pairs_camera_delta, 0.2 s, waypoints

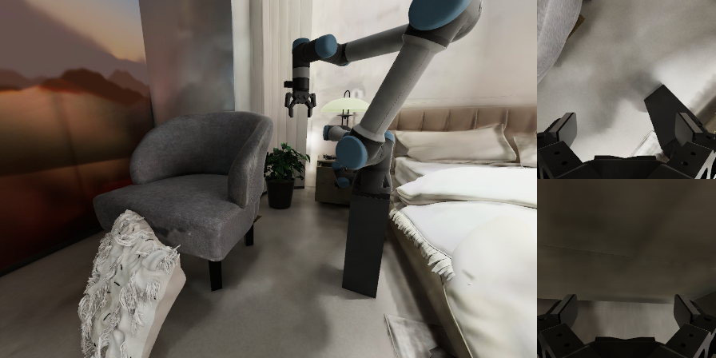R 625 62 1763, 46 56 69, 88 -23 -41, 85. L 145 -284 980, 3 97 24, 93 -11 35, 85. Camera 664, 0 -97 -24

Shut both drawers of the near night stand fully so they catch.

R: position x=-1 y=+4 z=+0 rotation rx=-0.2 ry=+0.5 rz=-0.4
